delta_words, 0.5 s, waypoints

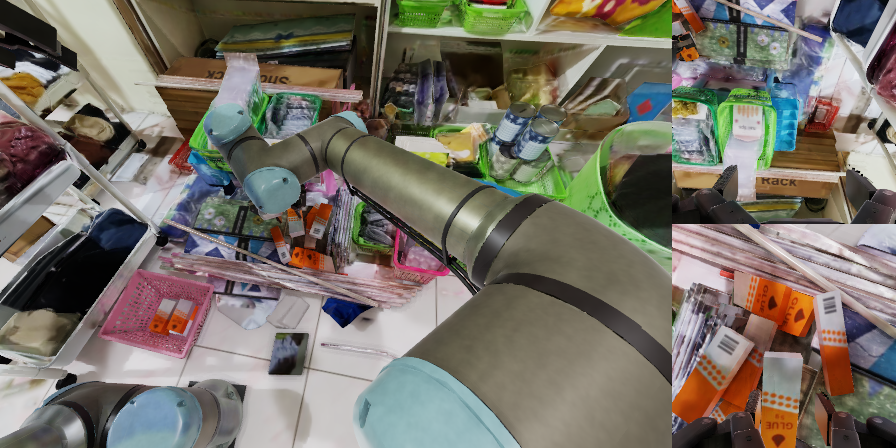R -141 595 386, 14 99 6, -96 15 -23, 47. L -415 199 392, 3 84 55, -100 0 6, 87. Camera 750, -3 86 52, 100 3 0

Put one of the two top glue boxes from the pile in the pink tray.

R right 9 down 37 away 5 tipaway 1 cw 3 open 1 L right 0 open 1
